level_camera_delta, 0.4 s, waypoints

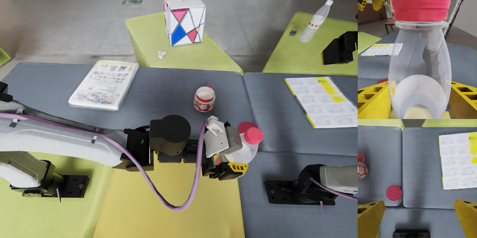R 436 255 344, 1 89 45, 100 0 -2, 94. L 141 349 133, 99 14 3, 3 -1 -100, 65. Camera 573, -1 84 55, 100 1 0

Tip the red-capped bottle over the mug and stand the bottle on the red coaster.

R500500500 L506489577489471499459
